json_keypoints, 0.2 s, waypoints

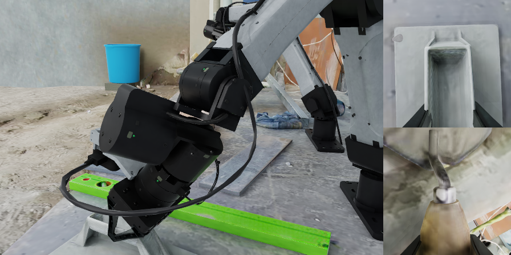R 224 -637 204, -52 -66 -54, 47 -75 47, 33. L 400 397 48, 59 -21 -78, -33 -95 1, 30. Camera 247 797 305, 14 -95 -27, -99 -14 0
{"right": {"points": [286.5, -558.1, 269.3, 211.8, -617.4, 191.8, 236.6, -657.5, 216.8]}, "left": {"points": [328.4, 423.2, 141.0, 391.7, 374.0, 48.3, 407.8, 420.9, 47.6]}}

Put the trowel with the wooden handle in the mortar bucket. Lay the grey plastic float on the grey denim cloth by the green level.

{"right": {"points": [290.9, -552.6, 275.8, 209.2, -605.9, 195.8, 246.8, -663.0, 233.4]}, "left": {"points": [328.9, 423.7, 150.4, 387.9, 357.1, 58.5, 416.7, 441.0, 59.0]}}
